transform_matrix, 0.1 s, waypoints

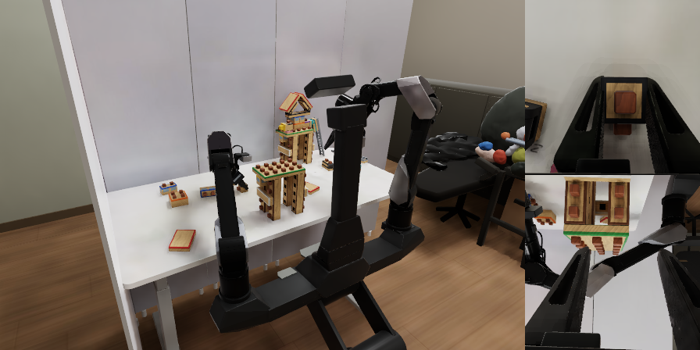R 188 -153 225, 3 70 -71, -100 4 0, 50. L 444 76 23, -1 -61 -79, -100 2 0, 31. Camera -638 602 613, 79 -45 -41, -49 -87 0
right matrix: -0.027 -0.999 0.029 0.188 -0.709 0.040 0.704 -0.153 -0.705 -0.002 -0.710 0.225; gripper: 0.050
left matrix: -0.017 -1.000 -0.014 0.444 -0.794 0.022 -0.608 0.076 0.608 0.001 -0.794 0.023; gripper: 0.031

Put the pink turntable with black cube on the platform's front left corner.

right matrix: -0.033 -0.999 0.032 0.188 -0.700 0.046 0.713 -0.153 -0.714 0.001 -0.700 0.225; gripper: 0.052
left matrix: -0.015 -1.000 -0.008 0.443 -0.793 0.017 -0.609 0.074 0.609 -0.003 -0.793 0.022; gripper: 0.000
